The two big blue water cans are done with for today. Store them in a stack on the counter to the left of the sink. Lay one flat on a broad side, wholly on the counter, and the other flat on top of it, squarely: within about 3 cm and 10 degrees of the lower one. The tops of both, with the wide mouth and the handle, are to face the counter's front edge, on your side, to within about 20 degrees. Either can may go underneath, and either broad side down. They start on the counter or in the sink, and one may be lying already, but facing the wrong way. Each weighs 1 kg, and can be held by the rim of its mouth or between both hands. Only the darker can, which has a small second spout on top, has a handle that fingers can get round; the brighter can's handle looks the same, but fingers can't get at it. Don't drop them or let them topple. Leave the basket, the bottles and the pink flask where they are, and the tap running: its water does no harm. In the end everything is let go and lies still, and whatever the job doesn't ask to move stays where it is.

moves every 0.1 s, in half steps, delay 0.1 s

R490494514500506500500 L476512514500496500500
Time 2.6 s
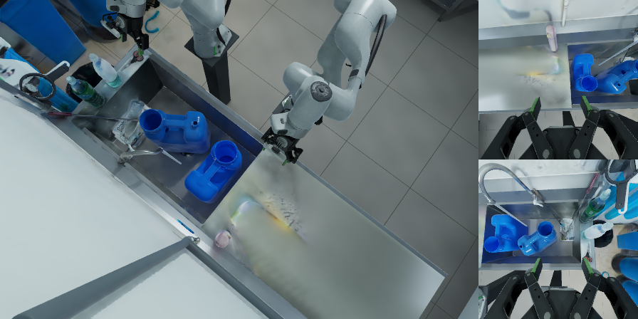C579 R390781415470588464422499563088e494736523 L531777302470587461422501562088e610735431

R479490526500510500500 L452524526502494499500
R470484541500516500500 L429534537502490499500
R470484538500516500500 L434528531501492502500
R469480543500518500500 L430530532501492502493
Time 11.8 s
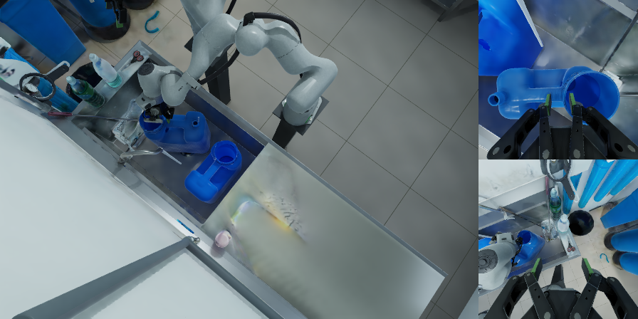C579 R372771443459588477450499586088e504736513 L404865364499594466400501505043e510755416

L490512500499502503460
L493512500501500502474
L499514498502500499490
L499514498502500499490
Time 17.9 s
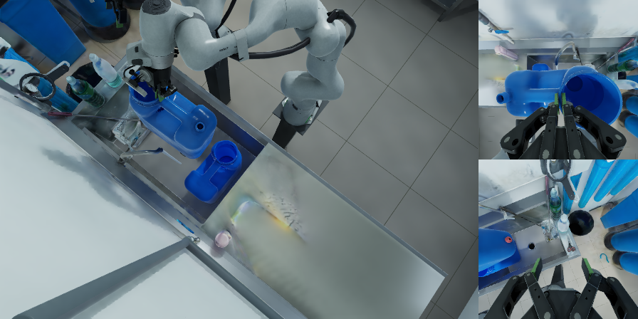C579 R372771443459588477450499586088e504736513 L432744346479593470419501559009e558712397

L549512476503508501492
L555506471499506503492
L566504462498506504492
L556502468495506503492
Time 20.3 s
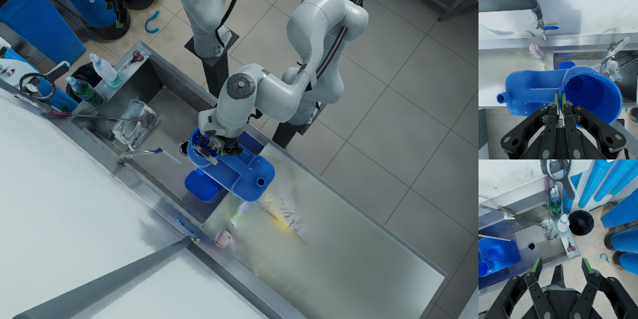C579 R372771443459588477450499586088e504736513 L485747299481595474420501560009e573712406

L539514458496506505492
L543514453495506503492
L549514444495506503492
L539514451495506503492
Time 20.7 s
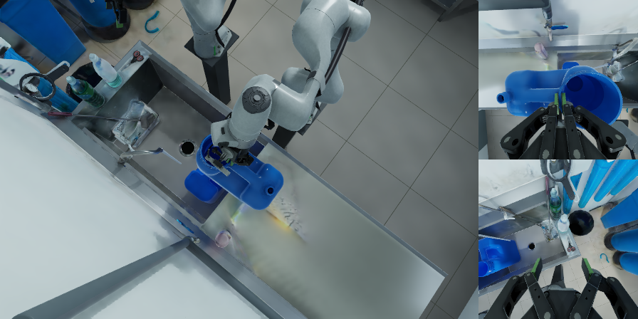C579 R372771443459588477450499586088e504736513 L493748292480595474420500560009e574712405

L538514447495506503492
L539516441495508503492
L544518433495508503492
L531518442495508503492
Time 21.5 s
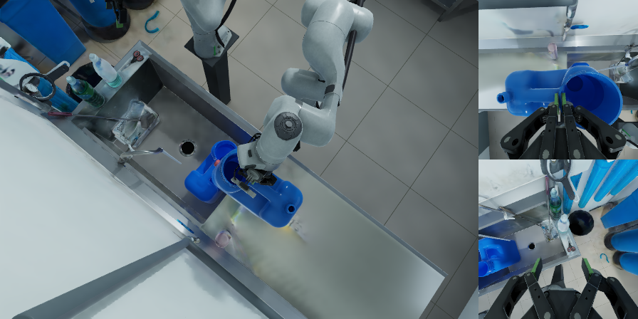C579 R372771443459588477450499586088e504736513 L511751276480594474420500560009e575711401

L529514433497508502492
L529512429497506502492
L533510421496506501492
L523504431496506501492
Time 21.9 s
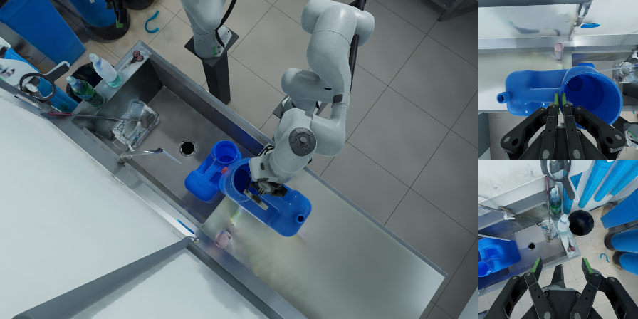C579 R372771443459588477450499586088e504736513 L519754268479594474420499560009e575710397

L524504425496508501492
L524506422497508502492
L528508415497508502492
L519506426497508502492
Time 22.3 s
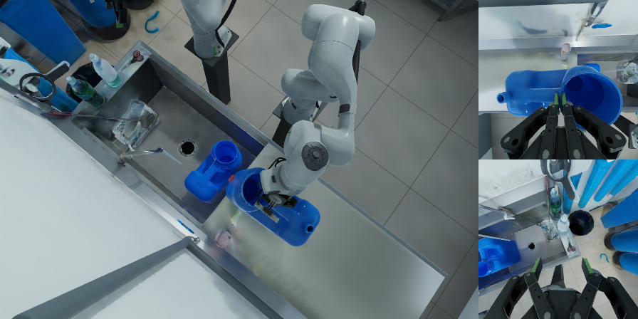C579 R372771443459588477450499586088e504736513 L527756259480594474420499560009e575709391

L518508421496508501492
L519508419496508501492
L523508411496508501492
L515506424497508502492
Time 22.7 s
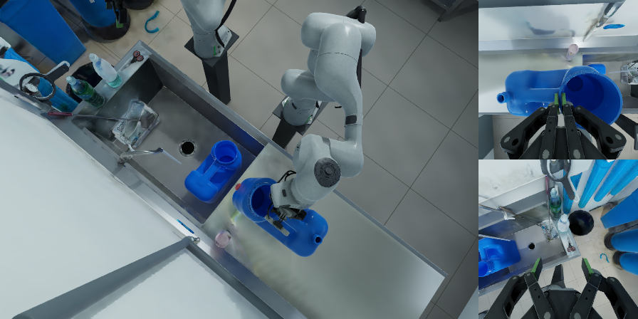C579 R372771443459588477450499586088e504736513 L534758250480594474420499560009e575708384

L519508419497506502492
L518508414497506502492
L521510408495508503492
L510506420495508503492
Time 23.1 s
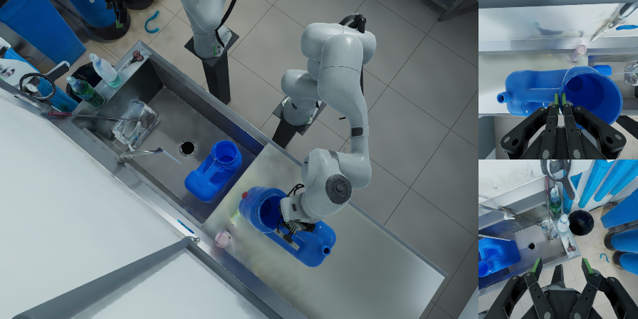C579 R372771443459588477450499586088e504736513 L542760241480595474420500560009e574708376

L512508416495508503492
L513508413496508505492
L515510407496508505492
L506506421496508505492
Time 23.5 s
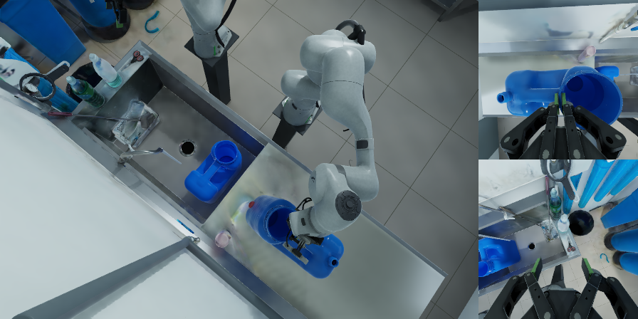C579 R372771443459588477450499586088e504736513 L549762231482595474420501560009e574709368

L505506416497508507492
L504506412497508507492
L507506405498508508492
L498504421498508508492
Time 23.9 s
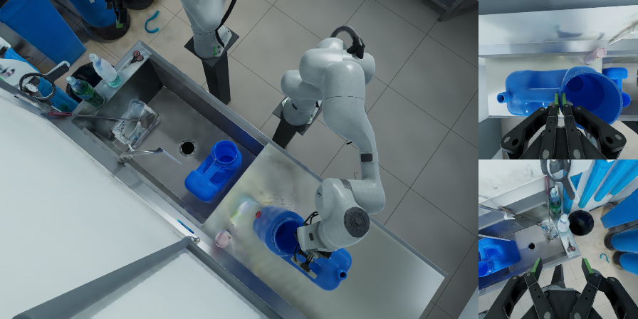C579 R372771443459588477450499586088e504736513 L554764222483595473419503559009e573711360

L495504416500510510492
L492502411500510510492
L493500402501510512492
L490498415498510511492
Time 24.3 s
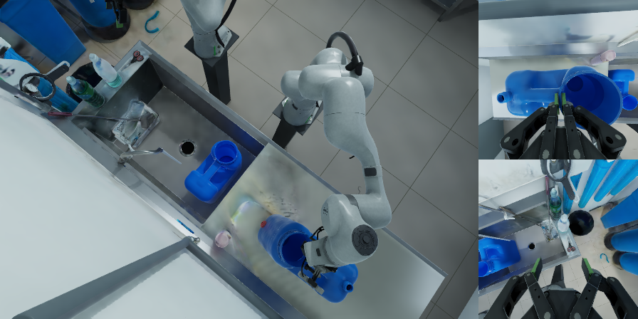C579 R372771443459588477450499586088e504736513 L560765210484595473419503559009e573715348

L490502415498510511492
L486504420498510511492
L484504428498508511492
L483504434498508511492
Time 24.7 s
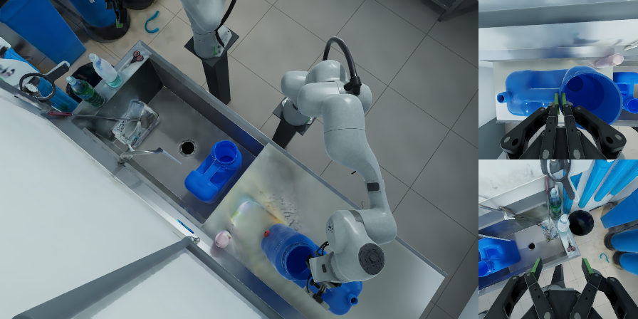C579 R372771443459588477450499586088e504736513 L564766199484595473419503559009e573721337

L477502450498510511492
L476502458498510511492
L475502464499510513492
L476500466499510513492
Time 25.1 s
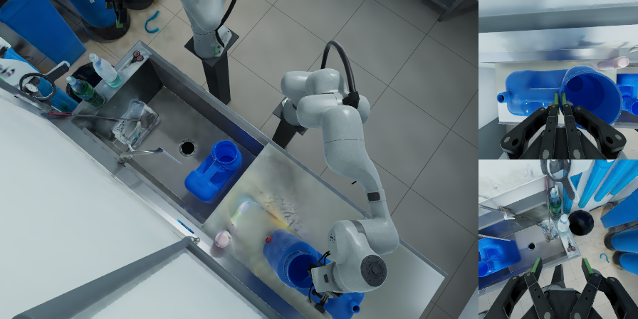C579 R372771443459588477450499586088e504736513 L565768194484595473419504559009e574726330

L477502467499510513492
L477504467496508512492
L476504466496508512492
L476504468496508512492
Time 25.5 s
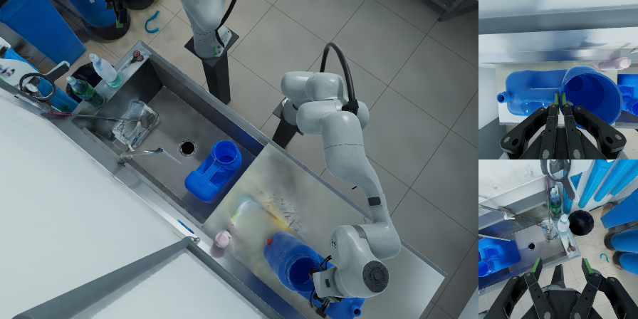C579 R372771443459588477450499586088e504736513 L566768191484595474419503559009e574729326

L473502472496510512492
L472500478496510512492
L471500483497510514492
L472498488499508513492
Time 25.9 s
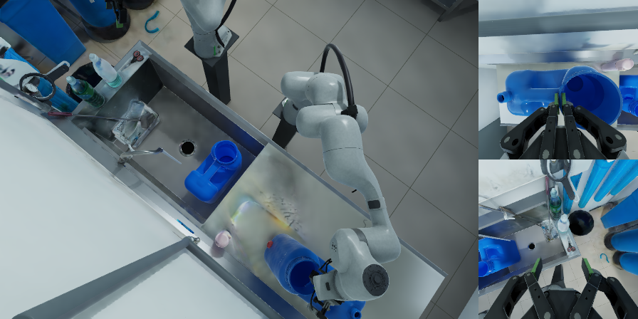C579 R372771443459588477450499586088e504736513 L566769188484595473420504559009e574732324

L472498491499508513492
L472498491499508513492
L475500488498508511492
L482500491497506507492
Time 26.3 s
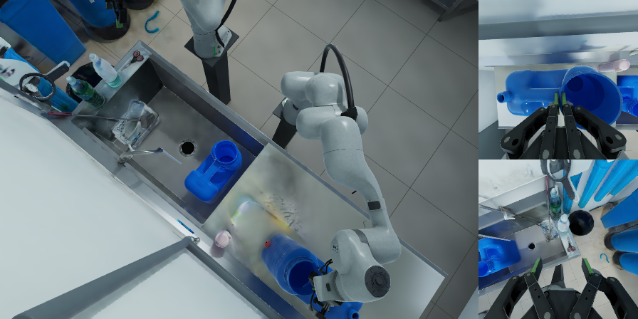C579 R372771443459588477450499586088e504736513 L565769188481595473421501561009e574733323

L491500494
L496500498
hold
hold
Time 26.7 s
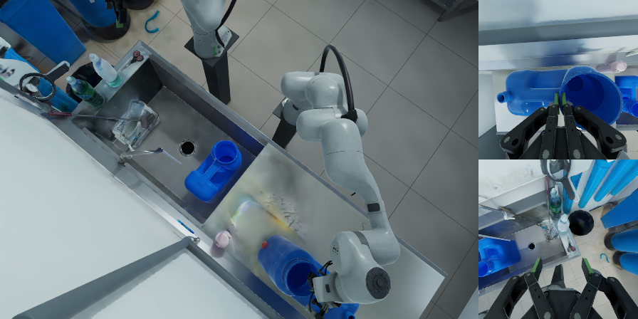C579 R372771443459588477450499586088e504736513 L563769187478594473422500563009e575734322

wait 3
L500510500
L503522501
L491534508
L481542518
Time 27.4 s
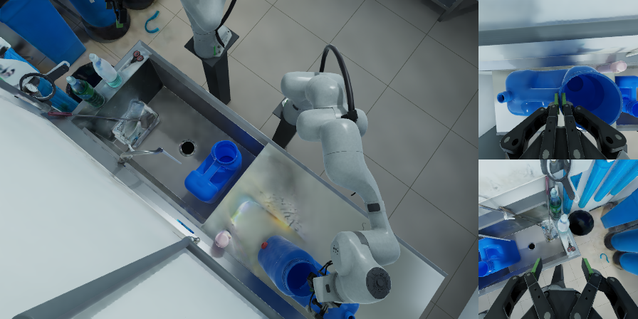C579 R372771443459588477450499586088e504736513 L563769186478594473422500563009e574734322

L465542534
L454538554
L451542566
L449544574506498498492
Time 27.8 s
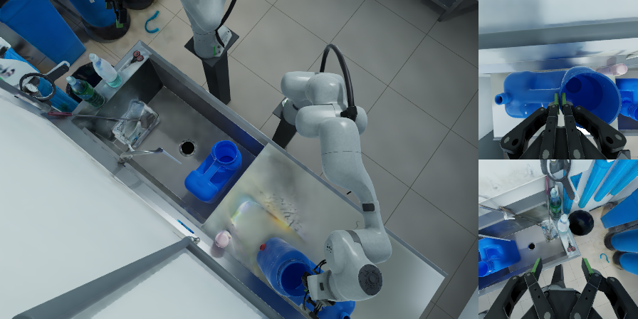C579 R372771443459588477450499586088e504736513 L559772186477593471422500563009e574732324

L451546580506496498492
L452546585506494498492
L482538597503494501492
L513532613499496503491
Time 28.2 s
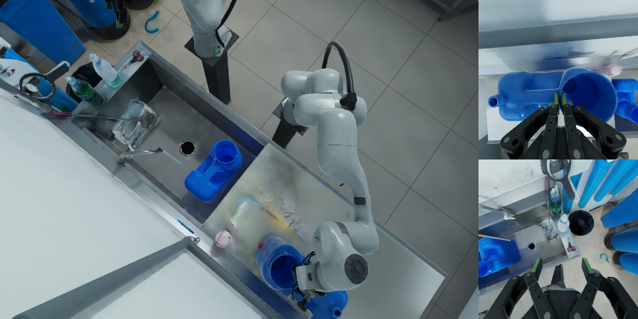C579 R372771443459588477450499586088e504736513 L550776192476592470423500564009e571725332

L535528617498496504491
L552524627497496507491
L563524629496496508491
L568526626496496508491
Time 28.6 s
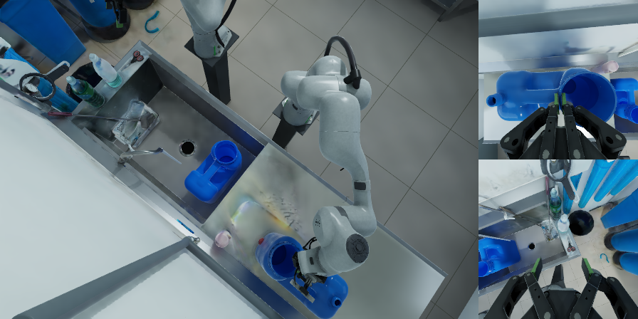C579 R372771443459588477450499586088e504736513 L553776201474590466422501563009e573717344

L569530625494498509491
L569536625494498509491
L564540621494498509491
L564546621494496509491
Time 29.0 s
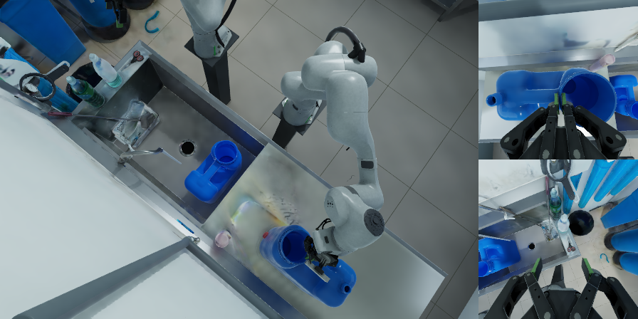C579 R372771443459588477450499586088e504736513 L561776211470587462423501563009e575712356

L564552621494496509491
L562556618494496509491
L563562619497498509491
L563570619497498509491
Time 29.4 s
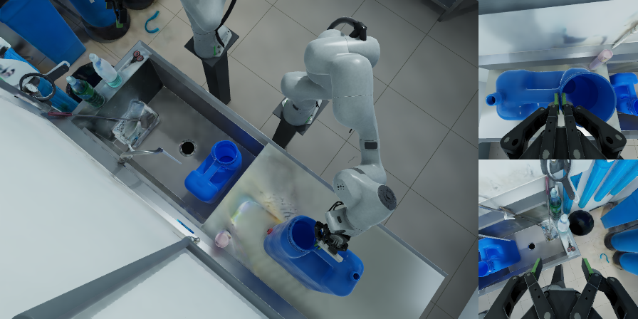C579 R372771443459588477450499586088e504736513 L571776223465582455422502563009e577709371

L559574617497498509491
L559584617497496509491
L559594620498496508491
L542590600503498508491
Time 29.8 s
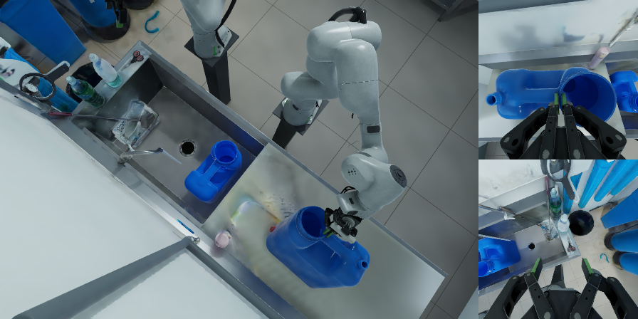C579 R372771443459588477450499586088e504736513 L580778234461576448422503563009e579708381

L538594597505498507491
L537604596505498507491
L541614601503498508491
L530610589505498507491
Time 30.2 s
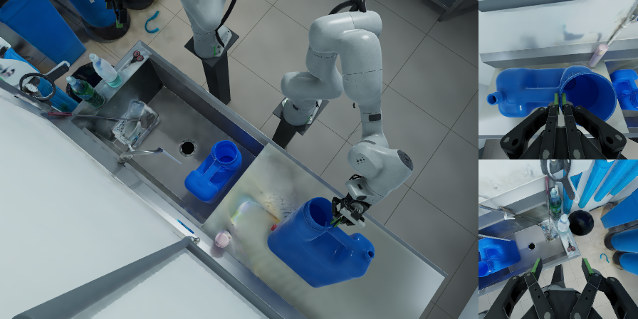C579 R372771443459588477450499586088e504736513 L587780242459572444422504562009e581709390

L528616590506500505491
L529626592507500507491
L518620578509500506491
L519628584507500507491
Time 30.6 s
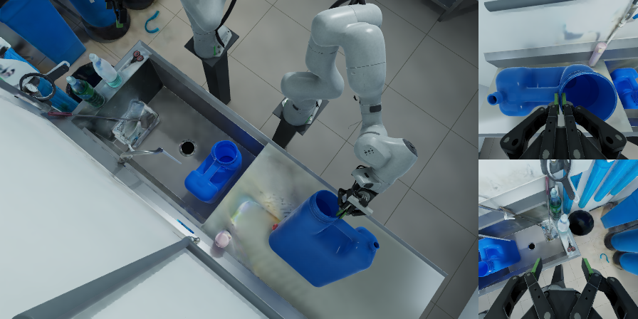C579 R372771443459588477450499586088e504736513 L594784249456567440422504562009e583710396

L516632586507500507491
L504620575509502506491
L504624580507502507491
L504624583506502508491
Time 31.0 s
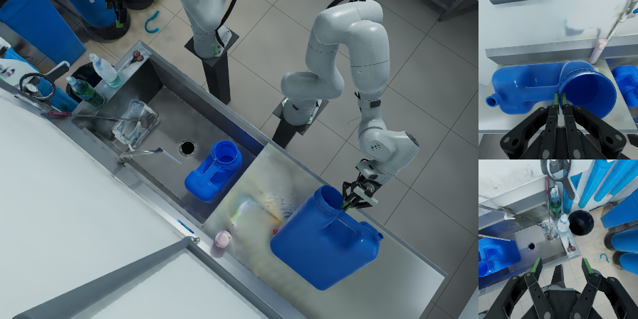C579 R372771443459588477450499586088e504736513 L600791256455564438421504561010e585711399

L506624586501502509491
L506626589501504512491
L504622587499504513491
L498616582497504514491
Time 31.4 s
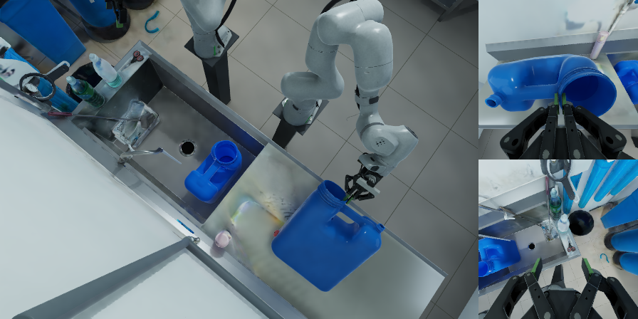C579 R372771443459588477450499586088e504736513 L607803264454561435421504561010e587711400

L494614575497506517491
L492614569497506517491
L490614563497506517491
L484620555497506517491
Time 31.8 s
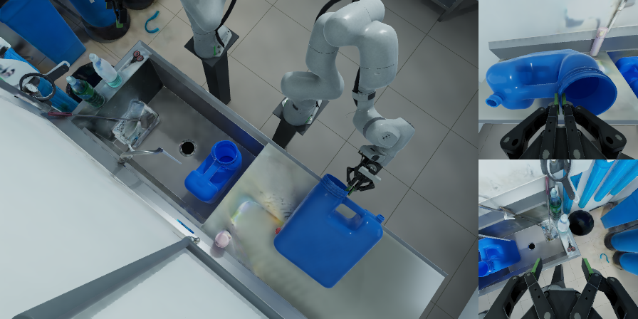C579 R372771443459588477450499586088e504736513 L613814273452554431420505560009e591712399

L479628546497508517491
L473628538499508516491
L458628517502510513491
L449626497505510511491
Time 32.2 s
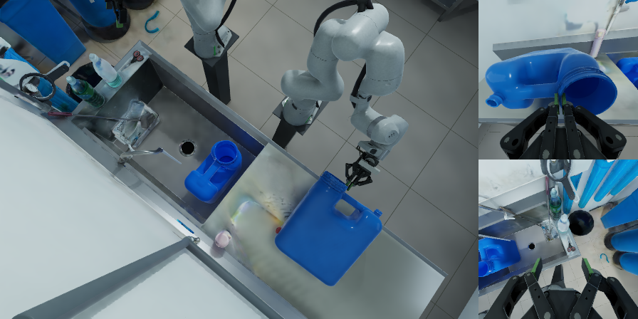C579 R372771443459588477450499586088e504736513 L616825277449543426419505559009e593711387

L439616479508510509491
L435612472511512505491
L433606474513510505491
L431598477513510505491
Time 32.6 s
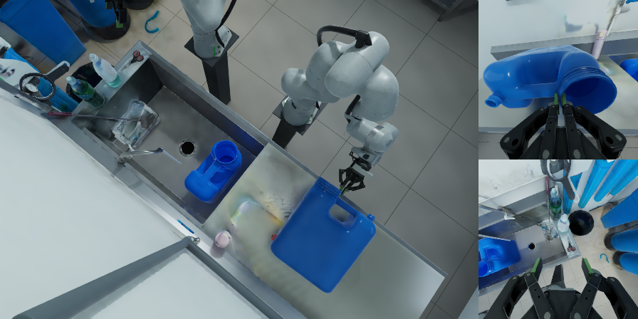C579 R372771443459588477450499586088e504736513 L611834271447537424420505559010e588712360

L442578494512508506491
L451572507510506508491
L460566516508504509491
L465564520506504508491
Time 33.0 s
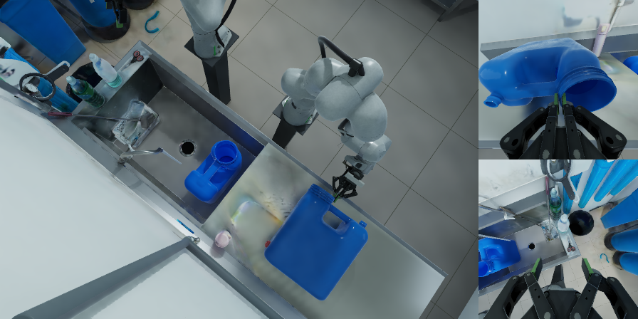C579 R372771443459588477450499586088e504736513 L606843265445538426421504561010e584718344

L470554523506504508491
L475552527506504508491
L477548530507502510491
L478546532507502510491
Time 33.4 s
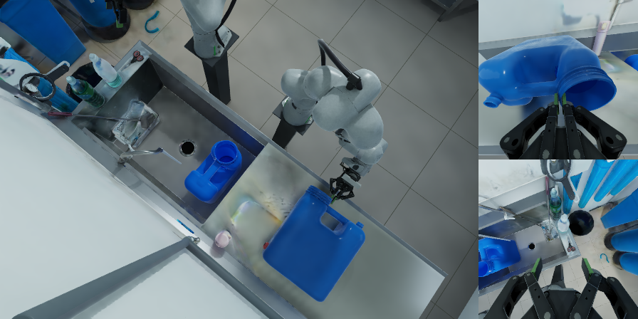C579 R372771443459588477450499586088e504736513 L605847264444536426421505562010e583721337

L478540532507502510491
L478540532506502508491e488530458
L478540532506502508491e486532456
L480542534506502508491
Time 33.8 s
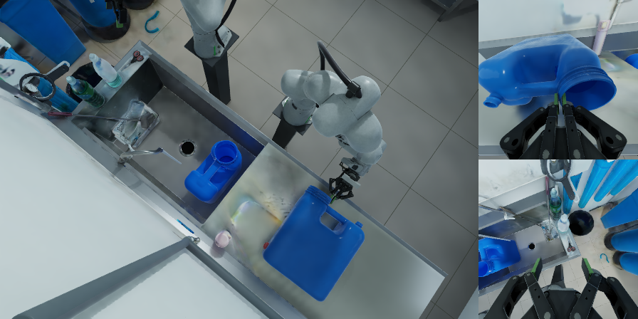C579 R372771443459588477450499586088e504736513 L605850264443535425421504562010e583724333

L481538533507502507491
L481532533507502507491
L481526533509502506491
L478522532508502509491
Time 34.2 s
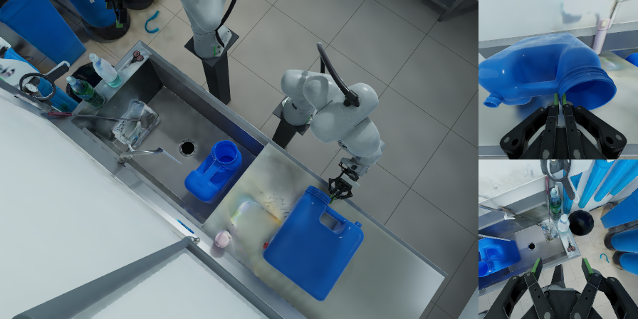C579 R372771443459588477450499586088e504736513 L605852264443534425421505562010e582727329

L478520532510502508491
L478520532508502509491
L478520532508502509491
L480518531509500506491
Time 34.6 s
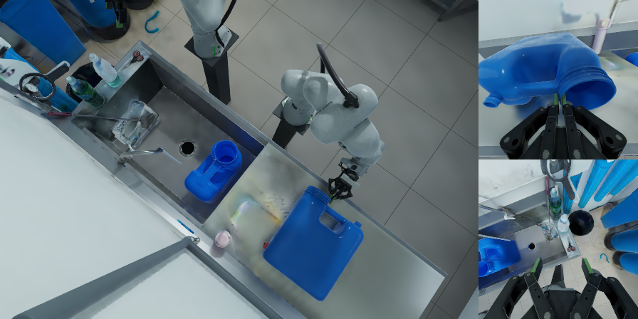C579 R372771443459588477450499586088e504736513 L605853264443533425422504562010e582728328

L483516529509500506491
L487516526508500504491
L489516522508502502490
L491516518507502500490
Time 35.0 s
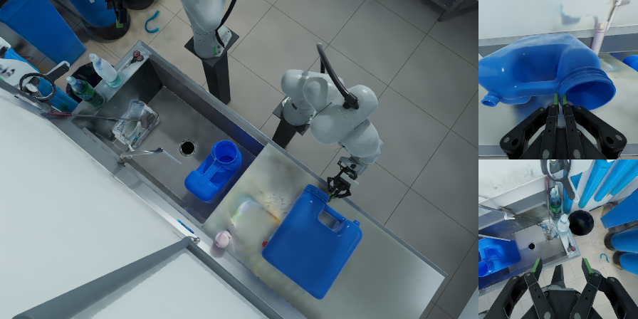C579 R372771443459588477450499586088e504736513 L603853266442532425421502562010e582728328

L493514517507502500490
L493514515506502498490
L495514513506502498490
L496512512506502498490
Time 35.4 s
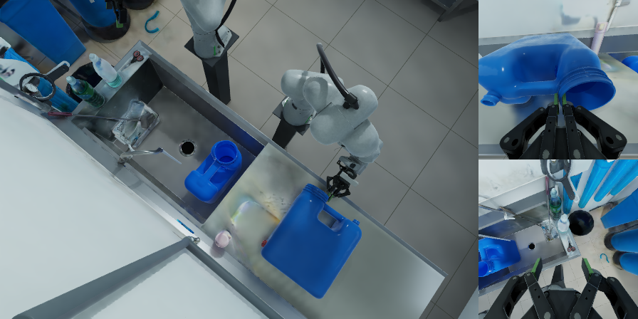C579 R372771443459588477450499586088e504736513 L603853267442532425421501562010e582728328

L496512512506502498490
L495512511506502498490
L495512511506502498490
L497512509506502498490
L497512509505502497490
L497512509505502497490
L497512509505502497490
L497512509505502497490
L497512509505502497490
L497512509505502497490
L497512509505502497490
L497512509505502497490
L497512509505502497532
L497512509505502497532
L497512509505502497532
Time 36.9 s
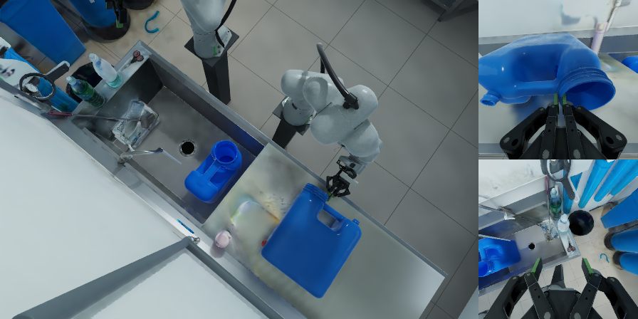C579 R372771443459588477450499586088e504736513 L602854268442533426421499562015e582729328

L502502499499502496523
L510488486495500496510
L514482481494500495500
L516480481492500496500
